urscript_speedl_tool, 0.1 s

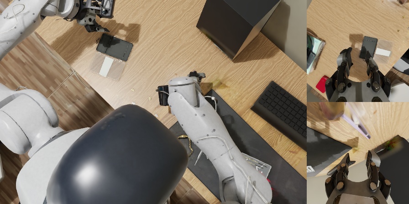R 158 1200 263, 30 90 33, -14 -30 94, 51. L -161 1153 469, 62 78 -2, -13 8 -99, 38. Camera 1275, 0 99 17, 100 0 0

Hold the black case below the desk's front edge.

speedl(in_tool([0.087, 0.045, 0.007, -0.28, -0.13, -1.10]), a=5) # right
rq_move(149) # right
speedl(in_tool([-0.040, 0.011, 0.087, -0.24, -0.29, 0.20]), a=5) # left
rq_move(176) # left
